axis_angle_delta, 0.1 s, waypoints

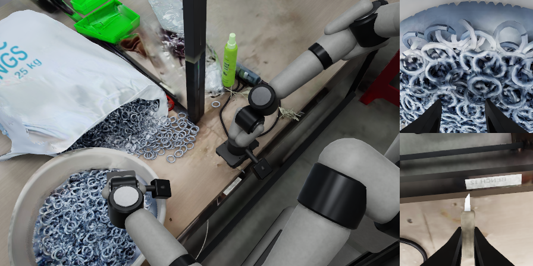R 343 46 49, 0 0 -100, 15 99 0, 11. L 465 348 121, 20 6 -98, -75 65 -11, 41. Camera 98 488 1019, 34 -40 -85, -76 -65 0

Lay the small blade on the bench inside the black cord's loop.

right position: 0.1 -0.4 0.1; rotation: -0.19 0.09 -0.98 1.9; gripper: 0.4
left position: 0.1 -0.2 0.9; rotation: -0.21 -0.22 0.95 0.1; gripper: 4.2
